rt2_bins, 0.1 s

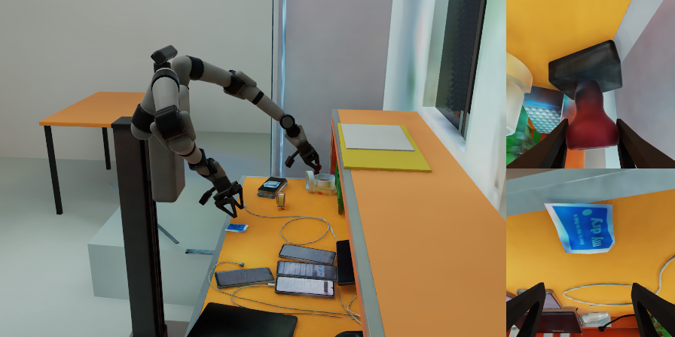R 263 -126 70, 50 -10 -86, 20 98 0, 73. L 551 371 67, 54 11 -84, -21 98 0, 39. Camera 482 -1755 828, -9 93 -34, 100 10 0

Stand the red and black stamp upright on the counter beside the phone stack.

0 128 128 128 128 128 128 45 118 128 138 128 128 128 164
